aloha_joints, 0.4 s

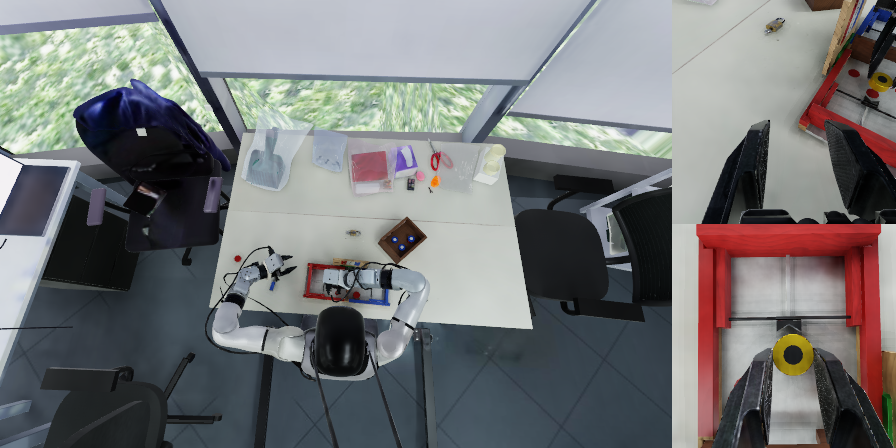R joints -96 -45 97 -21 83 33 1, 210 34 41, 3 54 -84, 100 -6 0, 25. L joints -30 96 -55 0 -70 -19 -46, 265 184 93, 41 -79 -46, -88 -47 2, 37. Camera 70 26 1122, 32 0 -95, 5 -100 1
[-0.519, 1.676, -0.965, 0.000, -1.230, -0.330, -0.805, 0.44, -1.673, -0.789, 1.700, -0.375, 1.452, 0.573, 0.014, 0.30]

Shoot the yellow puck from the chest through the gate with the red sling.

[-0.519, 1.676, -0.965, 0.000, -1.230, -0.330, -0.805, 0.44, -1.632, -0.759, 1.719, -0.349, 1.406, 0.544, 0.007, 0.00]
